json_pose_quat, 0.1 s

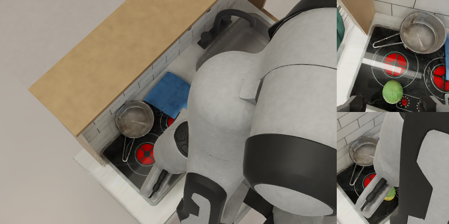R 317 118 87, 20 7 -98, 26 -97 -2, 59. Camera 181 251 1036, 21 -22 -95, -73 -68 0
{"arm": {"position": [0.317, 0.118, 0.087], "rotation": [0.022, -0.986, -0.128, -0.103], "gripper": 0.059}}

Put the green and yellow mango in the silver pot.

{"arm": {"position": [0.316, 0.118, 0.065]}}
